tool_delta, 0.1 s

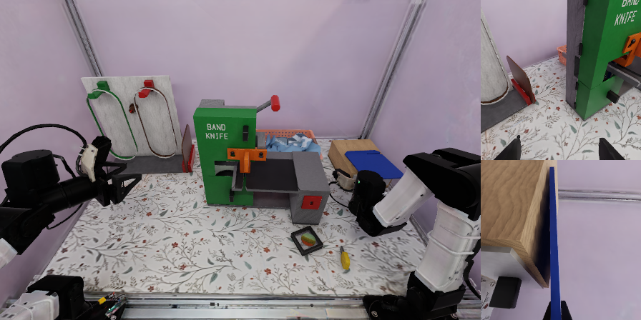R 437 540 560, 57 10 82, -1 -99 13, 5. L -286 395 427, 59 26 76, 79 1 -62, 67. Camera 647, -1 64 77, 100 1 0

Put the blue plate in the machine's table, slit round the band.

R499506499500501499495 L500500500500500500499
